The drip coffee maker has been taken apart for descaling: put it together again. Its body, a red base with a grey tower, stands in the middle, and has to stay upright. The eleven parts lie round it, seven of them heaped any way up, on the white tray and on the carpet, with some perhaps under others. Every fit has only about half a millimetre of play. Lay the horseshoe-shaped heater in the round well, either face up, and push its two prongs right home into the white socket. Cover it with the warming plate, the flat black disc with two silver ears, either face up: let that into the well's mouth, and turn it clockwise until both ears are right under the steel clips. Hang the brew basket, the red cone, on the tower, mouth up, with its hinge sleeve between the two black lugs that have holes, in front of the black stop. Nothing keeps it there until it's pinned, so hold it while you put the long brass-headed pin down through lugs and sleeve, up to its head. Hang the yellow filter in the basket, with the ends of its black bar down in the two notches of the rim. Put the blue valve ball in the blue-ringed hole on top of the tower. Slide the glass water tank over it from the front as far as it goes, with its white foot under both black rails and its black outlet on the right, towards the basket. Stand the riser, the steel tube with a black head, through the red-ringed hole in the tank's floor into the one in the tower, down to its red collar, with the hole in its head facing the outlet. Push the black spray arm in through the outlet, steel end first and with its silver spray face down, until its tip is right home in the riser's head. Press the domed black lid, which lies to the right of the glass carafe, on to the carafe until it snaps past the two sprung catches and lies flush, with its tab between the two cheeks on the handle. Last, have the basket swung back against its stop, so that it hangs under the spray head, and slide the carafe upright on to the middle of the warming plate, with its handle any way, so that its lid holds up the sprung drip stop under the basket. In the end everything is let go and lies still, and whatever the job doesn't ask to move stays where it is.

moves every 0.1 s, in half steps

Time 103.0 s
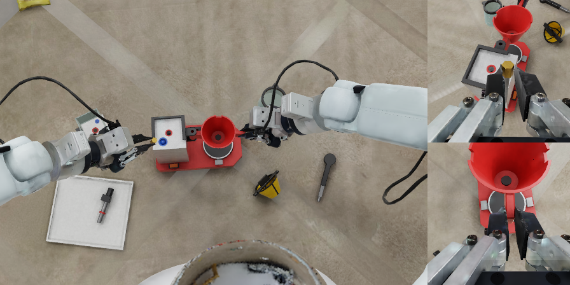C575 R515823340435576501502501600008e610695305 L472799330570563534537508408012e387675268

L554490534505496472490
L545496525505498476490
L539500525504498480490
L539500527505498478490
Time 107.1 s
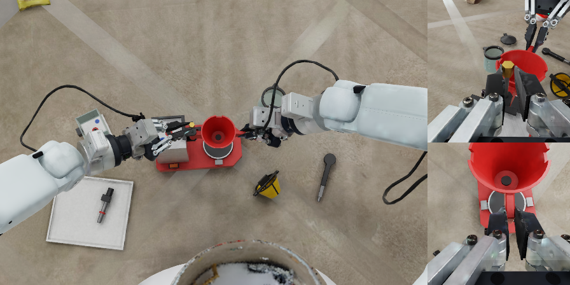C575 R515823340435576501502501600008e610695305 L491808341585535539541501409012e393711265

hold
hold
L500508500
L500516500
L500522500
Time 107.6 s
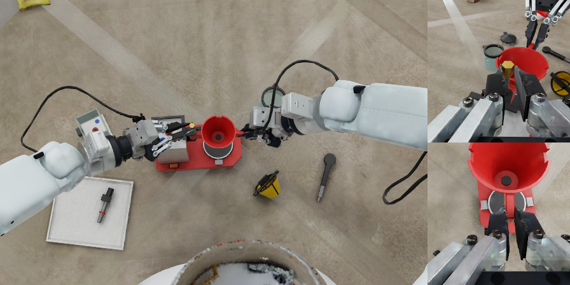C575 R515823340435576501502501600008e610695305 L491810341585535539541501409012e394712265

L498522500
L498512500e502520484
L500512500e500520480
L500512502
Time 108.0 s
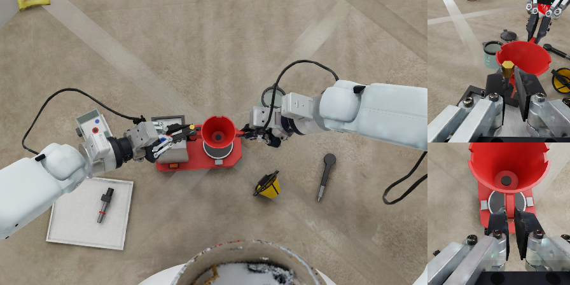C575 R515823340435576501502501600008e610695305 L491812341585535539541501409012e395716263

L500514500
L500512500
L500516500
L500518500498500502490e504520486
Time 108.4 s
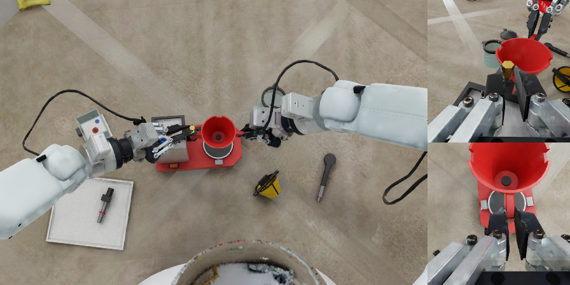C575 R515823340435576501502501600008e610695305 L491814341586534539541501409012e396717263

L500514500e502516484
L498512500
L498510498
L498510498
L498508498
L498508498
L498508498
L498508498
L498508498
L498506498
L498506498
L498506498
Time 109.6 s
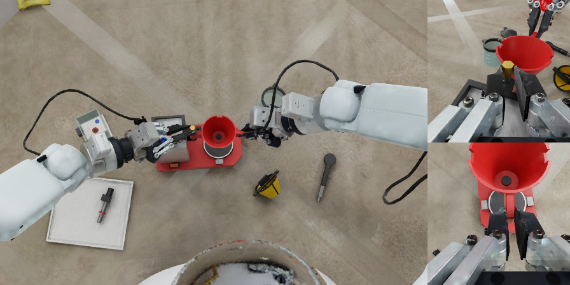C575 R516823340435576501502501600008e610695305 L491815341585535539541501409012e396719262

L498506498
L498506498
L498506498
L498504498
L498504498
L498504498
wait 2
L500496498
L500490500
L500490498
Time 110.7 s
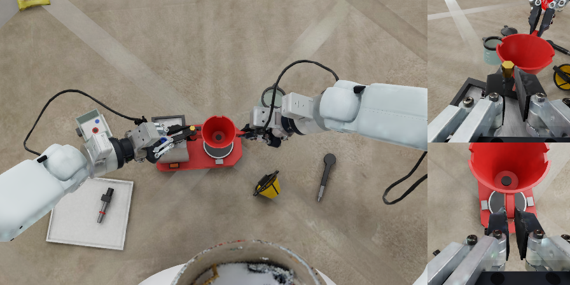C575 R515823340435576501502501600008e610695305 L491815341585536539541500409012e396719261

L500492500
L502492500
L502492500
L500492502
L502492500
L502492500
L502494502
L502494502
L502496502
L502496502
L502496502
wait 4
L502500500
hold
hold
hold
L502506500
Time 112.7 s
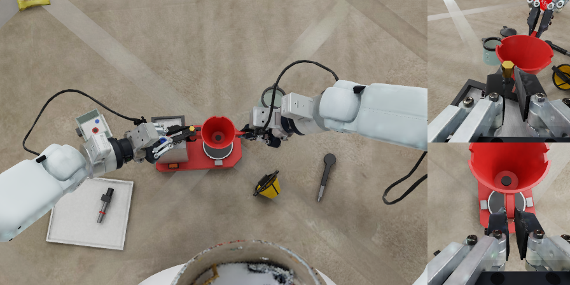C575 R515823339435576501502501600008e610695305 L491815341585536538541500409012e396719261

L502512500
L502512500
L500508500e501510492
L500506498e499508490
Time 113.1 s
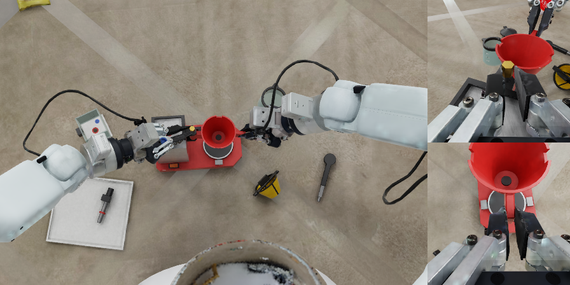C575 R515823340435576501502501600008e610695305 L491815341585535538541501409012e396720261

L500506498
L500504498
L500504498
L500504498
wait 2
L500502498500500502514
L500502498500500502510
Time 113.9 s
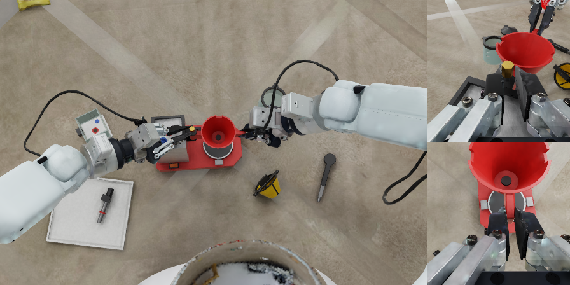C575 R515823340435576501502501600008e610695305 L491816341585536539541501409016e396720260

L500500498500502500507
hold
hold
hold
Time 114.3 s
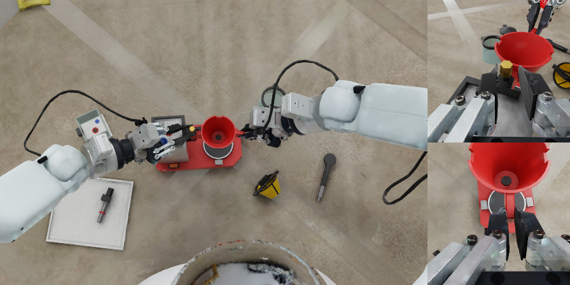C575 R515823340435576501502501600008e610695305 L491816341585536538541501409020e396720260

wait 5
L489496495
L475490489
L494482499500500502480
L521474512500500502480
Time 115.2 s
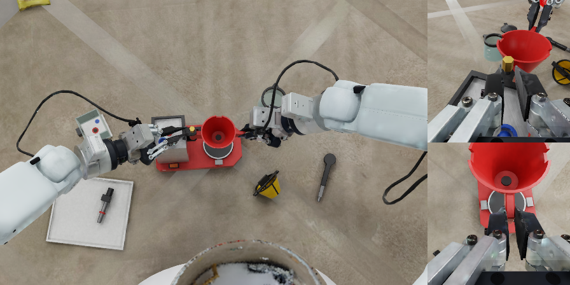C575 R515823340435576501502501600008e610695305 L489814340585537538541501409007e394718259

L525476509502500498488e499504494
L510490501e499508490
L500510496
L500514498
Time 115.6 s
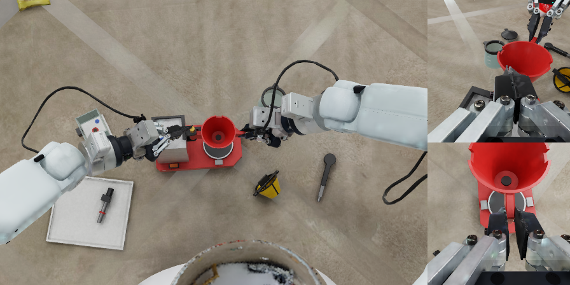C575 R515823340435576501502501600008e610695305 L491812341585536539541502409000e394719259

L502516498
L502516498
L500516498
L500518498e507520491
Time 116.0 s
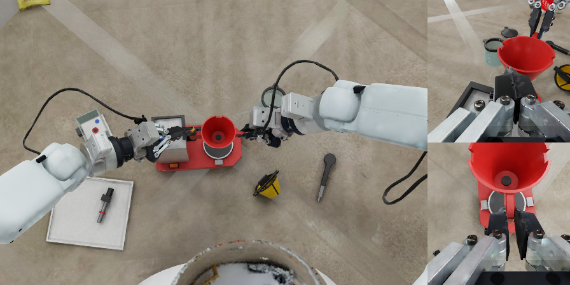C575 R515823340435576501502501600008e610695305 L491815341585536539541502409000e396721259

L500514498e505516489
L500508498
L500504498
L500504498
L500504498
L500504498
L500504498
L500504498
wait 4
R500502504500496500494 L489482493
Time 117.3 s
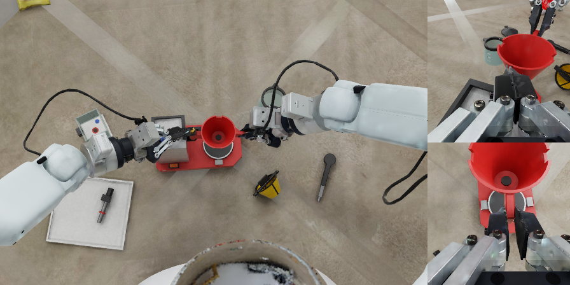C575 R515823340435576501502501600008e610695305 L491815341585536539541501409000e396722257

R499502508500492500494 L479466488
R499502510502490500494 L477458493
R499502508502492500494 L488458499
R499502506 L492464497
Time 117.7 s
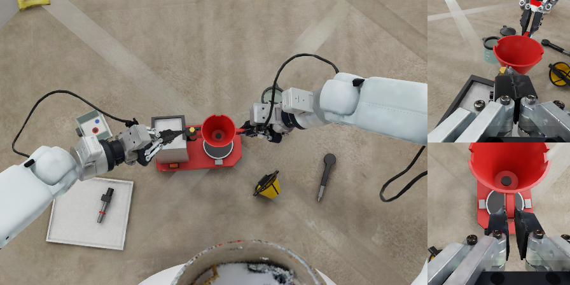C575 R515823341435576497496500600008e608695306 L486811338585537538541501409000e391718254

R499502506500496500494 L490468499
R500502504 L492470501e488494482
R500502504500496500494 L494472503e490496483
R500502504 L496476504
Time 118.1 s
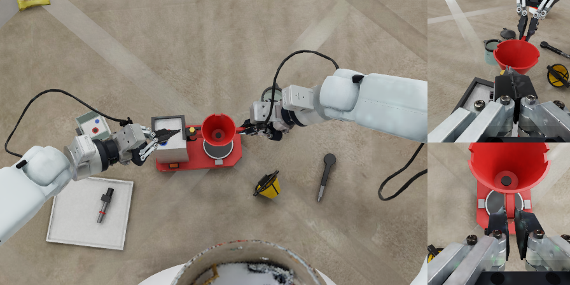C575 R515823342435576496494500600008e607695306 L484807338585537538541501409000e389716251

R500502504500496500494 L496478502
L494476501
R500502502 L496478504
L499482506
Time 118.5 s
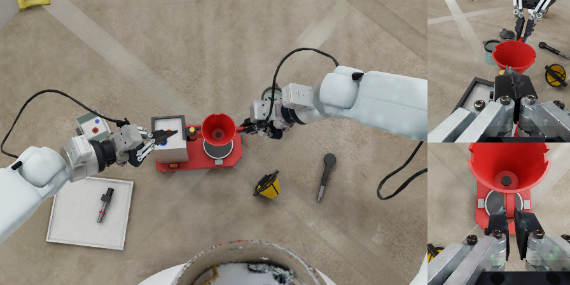C575 R515823342435575495492501600008e606696307 L483805337585537538541501409000e387715250

L501486506
L501488508
L499488508
L500490504
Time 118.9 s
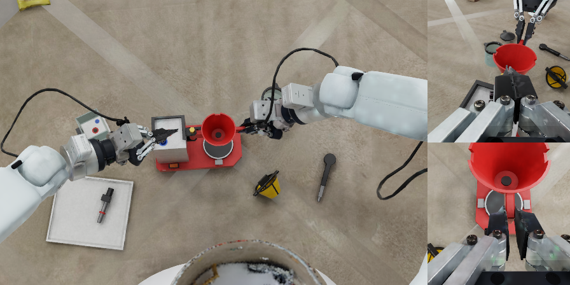C575 R515823342435575495492501600008e606696307 L483804337585536538541501409000e387715250

L500494502
hold
hold
hold
hold
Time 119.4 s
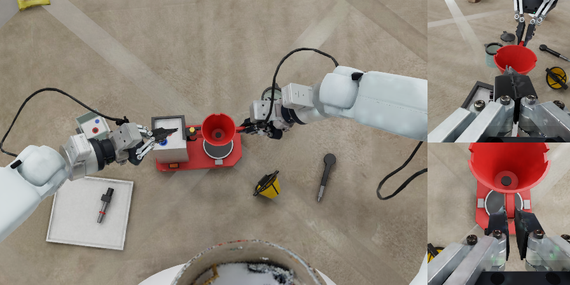C575 R515823342435576495492501600008e606696307 L483804337585536539541501409000e387714250

R500500502500498500514
R500500502500498500514
R500500500500500500511
R506502499500500498505
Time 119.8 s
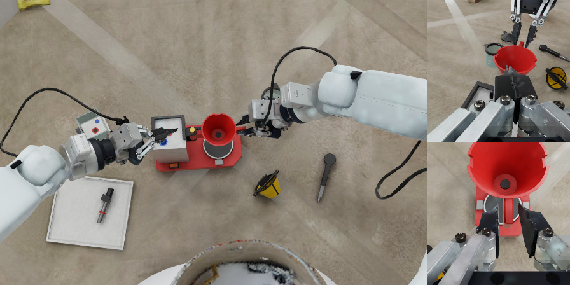C575 R515823343434575494492500600020e605696307 L483804337585536539541501409000e387714250

R506502499
hold
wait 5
R516482502 L471502509492500513540
R532462502 L442504515487500527540
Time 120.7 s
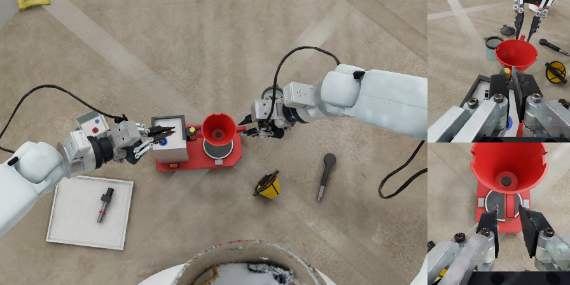C575 R516822342435576494491500600021e607695307 L482804337584540537541500409007e387713250

R528468503 L450496516492500519540
R522478486494506495530 L457500509490500519540
R524482471489512489530 L441508507485500528540
R517484478493510491521 L452498513492500519535
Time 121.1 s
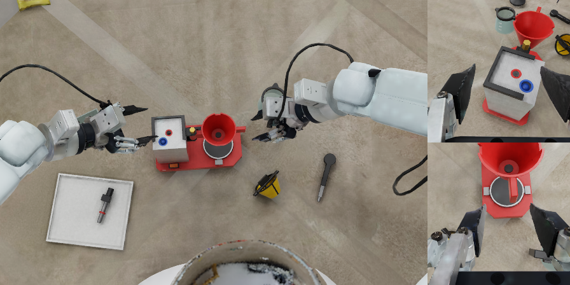C575 R523817341439579495498504600046e613688304 L468804342574559533541500409071e383705251

R507494473491512489507 L456506511492500519521
R513502461486520482500 L441524509485500528509
R506500466489512489500e515496490 L454508515492498519500e500494504
R504506468491512489500e511504491 L456518513492498519500e503502506
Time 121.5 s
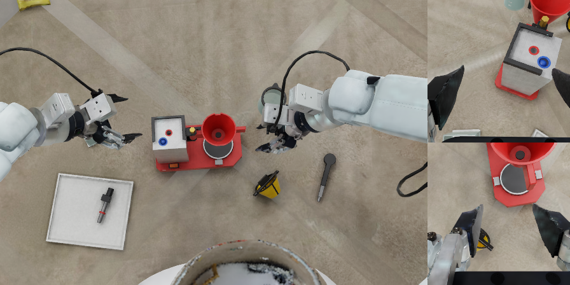C575 R526817335446584495508510599050e616686303 L460806344565570530542500409086e383702252

R510516469490520483500 L445538506485498526500
R503510470491514489500 L458524513492498519500
R501514472491514489500 L462528512492500521500
R509526475490522483500 L449548506485500528500
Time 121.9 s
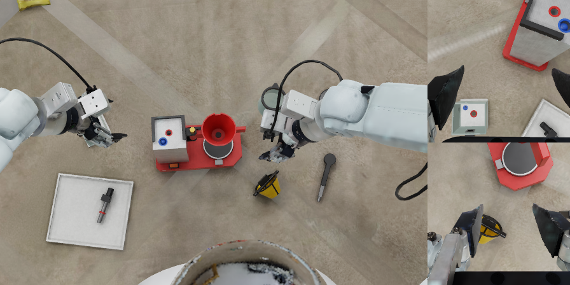C575 R529820331456590497523514596050e616686302 L450813345552582523543499410086e384702256

R501520476493514489500 L465532510490500519500
R499522478493512489500 L461536510490498521500
R505532478492520483500 L451552506487498529500
R498524480495514489500 L469536508492498519500
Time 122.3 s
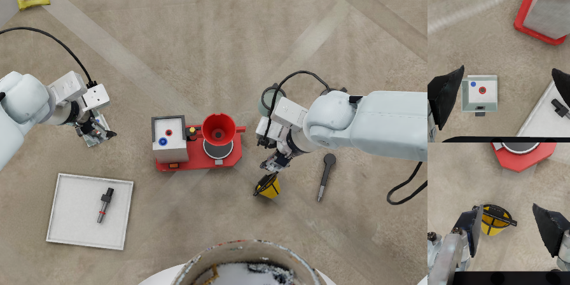C575 R531827327466594497538516591050e614690303 L442821348536592516544499410086e389702265

R498524480495516489500 L463540508490498521500
R504532480494524483500e472514517 L451554508485498528500
R496524479495514489500e467502520 L469538508490500521500
R502524482495512487500 L463536508492498521500
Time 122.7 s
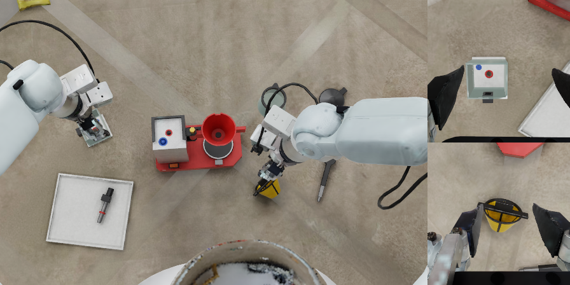C575 R532832323475597498552515584050e609692306 L435829349520598508545498411086e396704272

R507528489496518485500 L457542507489498523500
R500526484497516488500 L467538506492498521500
R499514492499508494500e470494519 L473522505496498514500
R497512492498506496500e465484522 L480522502497500508500
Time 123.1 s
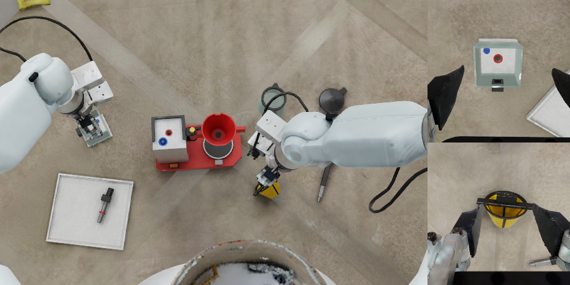C575 R532836321482598498561512578050e605695308 L430835351509600504546499411086e402707278

R504512498499508492500 L484526500495500507500
R505514494499508494500 L486528496495498507500
R501512494500506496500 L486522496497498508500
R499510494500506496500e470490517 L484520496497500506500
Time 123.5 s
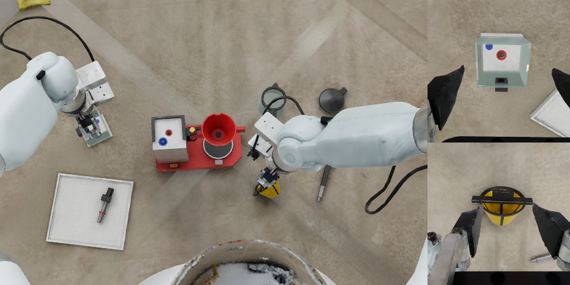C575 R534838320487599499565510576050e602695309 L428839351505600502546499411086e405708280

R496508496498506496500e465486520 L488518499497500506500
R502506500501504494500 L488518497497500506500e518500516
R504508500500504496500 L490518497497500506500e518500516
R498508496498504498500 L488512501
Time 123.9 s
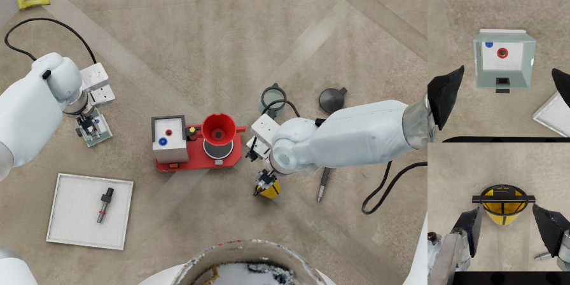C575 R534840319490599499568508573050e597693312 L427842351502600500546499411086e409709283

R498504498e481492510 L492506501
Re483490508 L494504497
L496504496
L496504496
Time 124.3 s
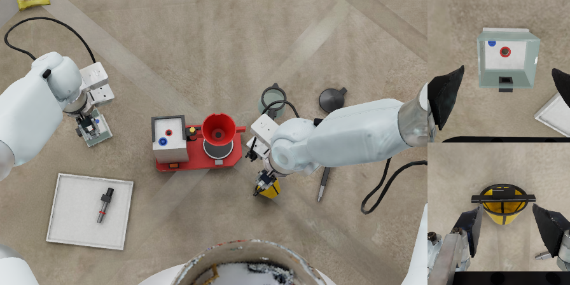C575 R534840319490600499569508572050e595693313 L426843351501600500546500411086e409709283

R496500500 L498504498
hold
hold
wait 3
R498518500500498502500
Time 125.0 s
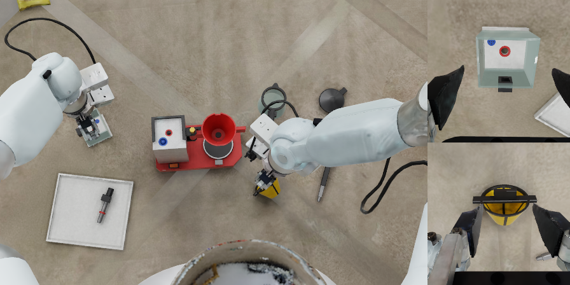C575 R533841319490599498569508572050e595693313 L426843351501600500546500411086e409710283

R496534500
R500536498498498502500
R498528500
R502524504e479508506
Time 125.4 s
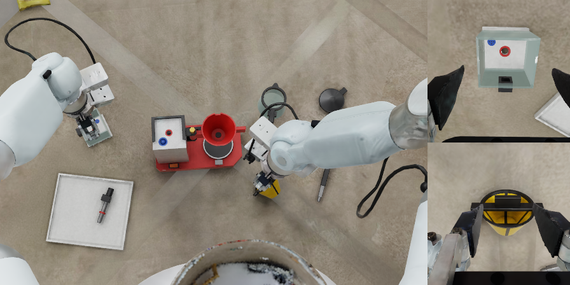C575 R533846319488599497568510573050e593697313 L426843351501600500546500411086e409710283

R500516502e479502508
R502512500
R500512504
R500514500
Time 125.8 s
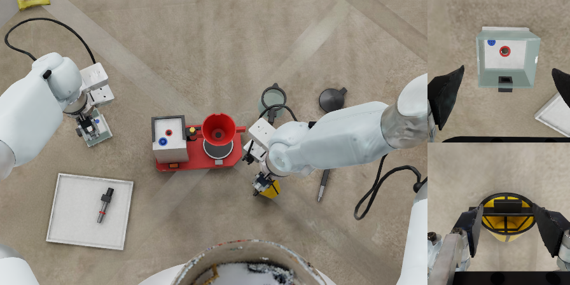C575 R532849319488599497568510573050e590698313 L426843351501600500546500411086e409710283

R500514498
R500512500
R500510500
R500504500e489496505
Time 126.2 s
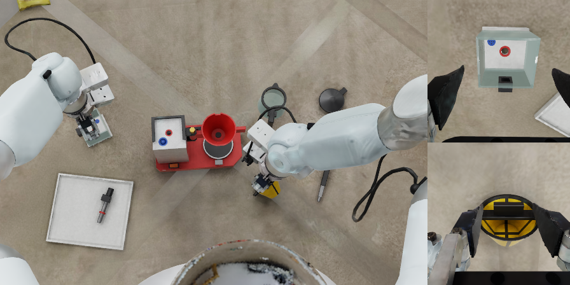C575 R532851319488599497568510573050e589700313 L426843351501600500546500411086e409710283

Re491494505
hold
hold
hold
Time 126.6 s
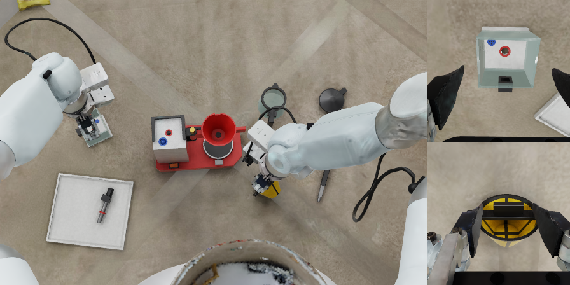C575 R532852319488599497568510573050e588699314 L426843351501600500546500411086e409710283

R500500500498500500460
R500500500498500500460
R502500504500500500461
R500500502500500500472
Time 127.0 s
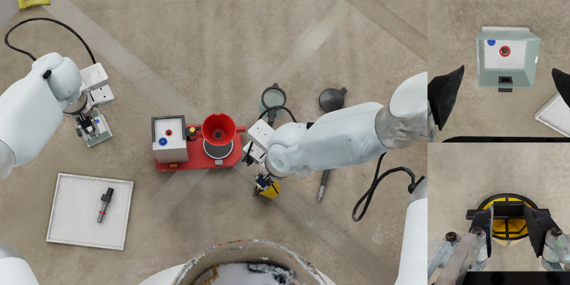C575 R532852319488599497568510573030e588699314 L426843351501600500546500411086e409709283

R500500500500500500472
R500500500500500500472
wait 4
R498470502500498504490 L533468492503502492484
R496440504501496508490 L568436484506502485484
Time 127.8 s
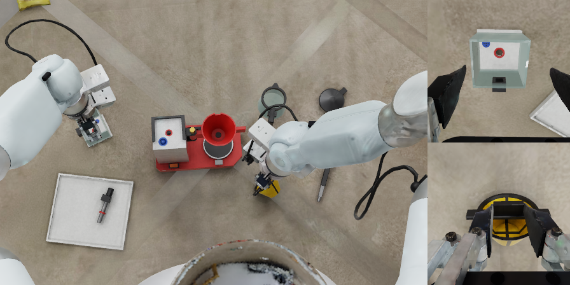C575 R532848319487599497567511573030e589696314 L429840349504600501546499411078e406707281

R491430509502488518490 L588416486508504479488
R483436506501480528490 L596416485508506479500
R489452509501484524490 L582432485508504483500
R493462509502488520490 L572444488506504485500
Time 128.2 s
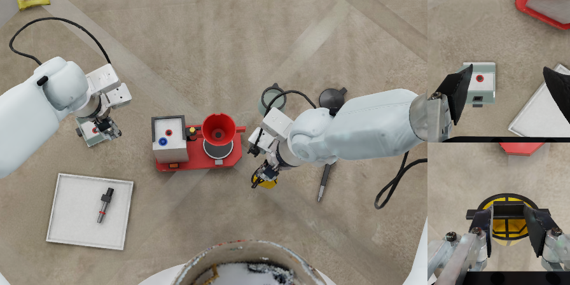C575 R529836321470595496555521581030e598687313 L445825346517598506544498410070e397701275

R489464505502486520490 L562450487506504487500e481472490
R498476504503492510490 L537464496505502493500e488472499
R495476506503494510490e530494487 L539470492505502493500
R489468505504490519490e536494482 L552468488505502491500
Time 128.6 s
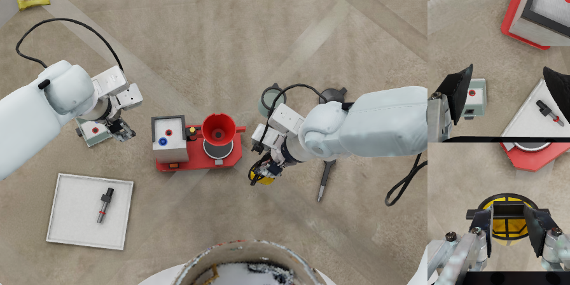C575 R527830323460592495545525586030e603684311 L455818345524597509542499409070e394697274

R491464509504490521490 L564460485505502489500
R496478504503492512490 L543472491503502492500
R493476507505492513490 L544480489503502490500e498482504
R489468507504490517490 L558480487505502489500e499484506
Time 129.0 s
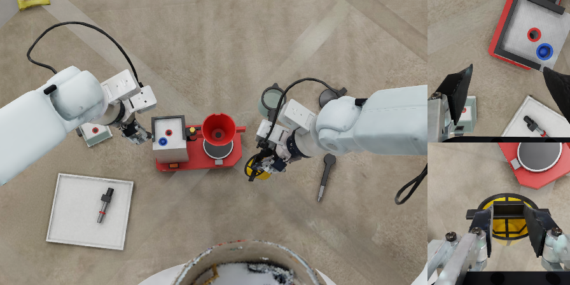C575 R525824324450586494536527589030e607682309 L466813343531594512541498409070e393696273

R491464511506490519490 L566476484505504489500
R497478508505494513490 L546484487503502492500
R499480508503494512490 L546492489503500492500
R491470507506490517490 L560494487505500491500e507500509
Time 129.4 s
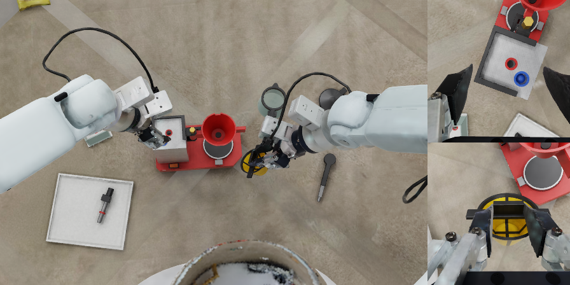C575 R523818325441580493527528592030e611681307 L476811340537592515540499409070e393696273

R492466515508490519490e528504481 L575494482505502489500e511500513
R495478509505494513490e522506484 L548494487503504492500
R495480511505496513490 L546498487503502492500
R487470511506492519490 L560500485505502491500
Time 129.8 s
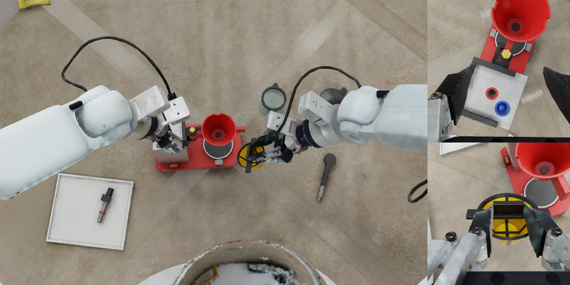C575 R520812327432573492518526595030e614682304 L488810338542589518539500408070e395697275

R488466517508492519490 L577498479506504487500e515512512
R495480511507496511490 L550496488503502490500e511498513
R486476515508494517490 L515498494
R476462519513488528490 L500496504
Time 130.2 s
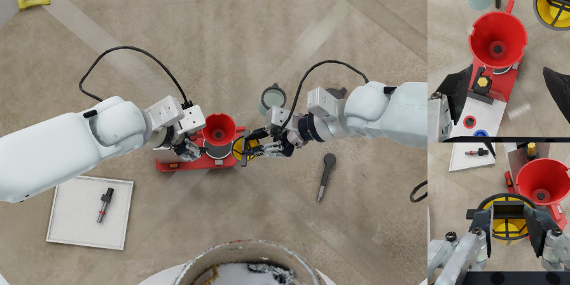C575 R517805329423563492508522597030e615684303 L496810335547586518538499407070e397698277

R470468533517488530490 L500496504
R465478538517490530490 Le505482511
R461498538517490530490 Le504478515
R463512540517492530490e470590497 L498498504
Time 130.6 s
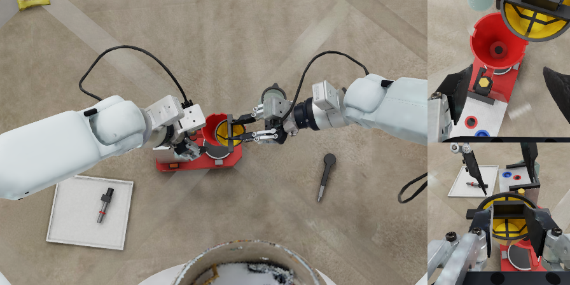C575 R509801336411544491495510599030e611693304 L496810336547586518538499407070e397696278

R470530537513494526490e469600488
R476536533512498519490
R483532528511500513490
R494530515505500507490 Le506478515
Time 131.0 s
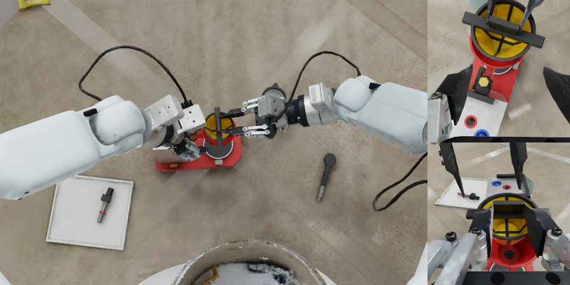C575 R504806340406533491491502600030e605708303 L496810336547586518538499407070e397696278

R501530508e494546479 Le508476515
R502526504e503542474
R501516508
R501514506
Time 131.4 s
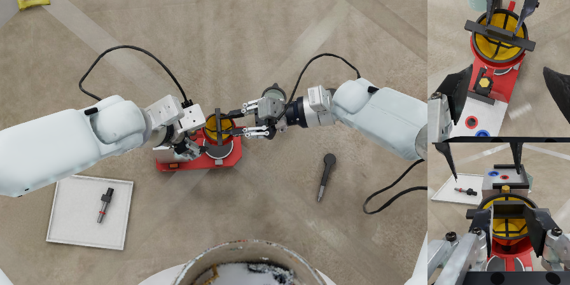C575 R504812342406533492492501600030e604716299 L496810336547586518538499407070e398693280

R500514500
R500514500e500528482 Le507482513
R500514500e503530478 Le507480513
R500508504
